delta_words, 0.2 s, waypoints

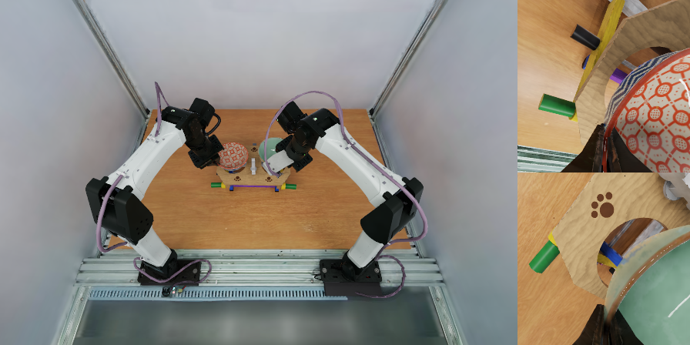R 91 634 410, -17 96 21, -62 -27 74, 4. L -141 652 422, 26 96 11, 82 -28 50, 3. Camera 858, 0 86 51, 100 0 0

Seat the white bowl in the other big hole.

R right 0 tipaway 0 close 4 L right 5 up 15 away 2 tipaway 3 cw 1 tipright 2 close 3
